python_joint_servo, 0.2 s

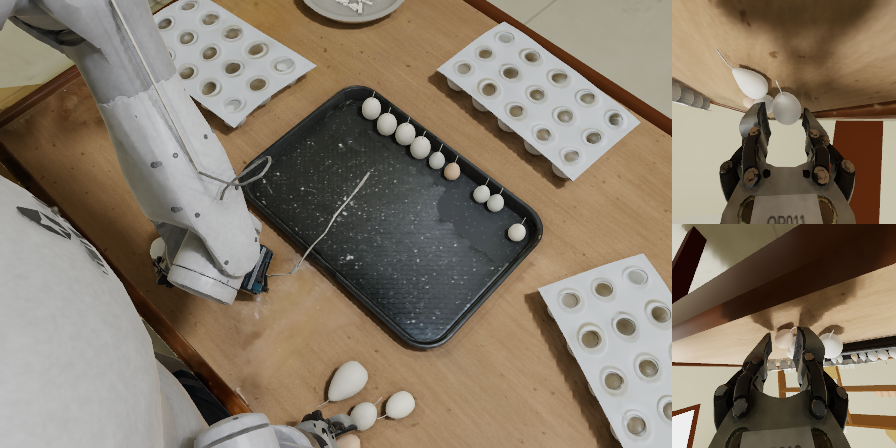R joints -26 -58 -45 -121 -82 -34 80, 225 -142 18, 43 -9 -90, 37 92 9, 29. L joints 13 -84 51 -93 1 33 -70, 236 227 29, -4 59 -81, -87 -41 -26, 46. Camera 128 -224 859, 33 33 -88, 71 -70 0
right.servo_j([-0.447, -1.016, -0.790, -2.120, -1.423, -0.596, 1.395])
right.gripper.move(0.029)
left.servo_j([0.233, -1.473, 0.882, -1.619, 0.016, 0.581, -1.214])
left.gripper.move(0.046)

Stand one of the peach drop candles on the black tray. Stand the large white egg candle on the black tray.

right.servo_j([-0.425, -1.040, -0.819, -2.118, -1.409, -0.566, 1.390])
right.gripper.move(0.021)
left.servo_j([0.235, -1.474, 0.883, -1.618, 0.017, 0.582, -1.214])
left.gripper.move(0.037)
